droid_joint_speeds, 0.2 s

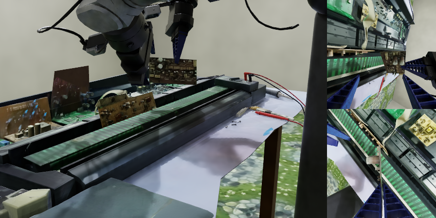R joints -48 -26 30 -75 -65 87 -101, 377 -59 169, -9 45 -89, 69 -62 -38, 6. L joints -16 36 -21 -87 89 54 72, 372 73 168, 28 -77 -57, 19 -54 82, 84. Camera -155 822 314, 53 -81 -26, -84 -54 0

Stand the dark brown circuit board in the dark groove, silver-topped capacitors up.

[-0.12, -0.07, 0.18, -0.07, 0.10, 0.06, -0.43, 1.00, 0.03, 0.08, 0.09, 0.06, 0.14, 0.09, 0.15, 0.17]
